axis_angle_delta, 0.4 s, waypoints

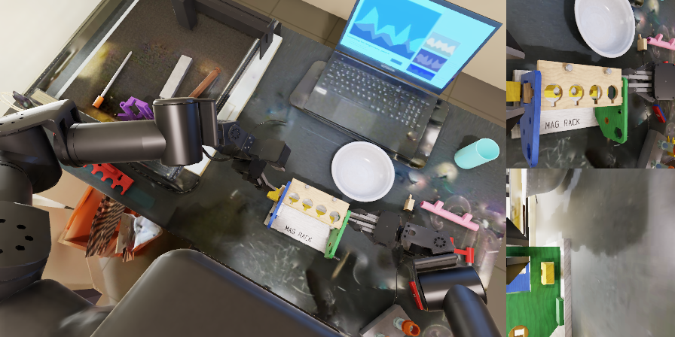R 384 -160 61, -4 86 -50, -100 -5 0, 11. L 358 64 151, 6 -62 -78, -100 -8 -1, 48. Camera 166 16 899, 24 13 -96, 49 -87 0

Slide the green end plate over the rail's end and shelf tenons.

right position: 0.0 0.0 0.0; rotation: 0.72 -0.29 0.63 0.1; gripper: 0.0
left position: -1.1 0.5 -9.9; rotation: 0.98 0.12 -0.15 8.8; gripper: 4.8
